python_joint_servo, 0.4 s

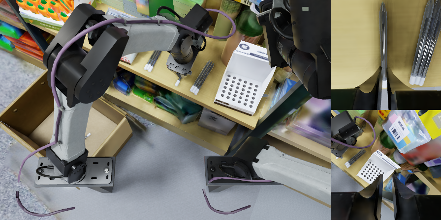R joints 47 45 83 -72 41 1, 177 -204 812, 90 0 -43, 17 -92 36, 15. L joints -44 118 80 -31 -3 -16, 305 -71 463, 29 -21 -93, -48 -88 5, 7. Camera -116 -5 1154, 39 -2 -92, -1 -100 1
right.servo_j([0.814, 0.791, 1.443, -1.256, 0.716, 0.022])
right.gripper.move(0.015)
left.servo_j([-0.774, 2.055, 1.392, -0.541, -0.052, -0.279])
left.gripper.move(0.007)

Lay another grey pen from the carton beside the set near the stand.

left.servo_j([-0.771, 2.057, 1.415, -0.569, -0.062, -0.278])
left.gripper.move(0.000)
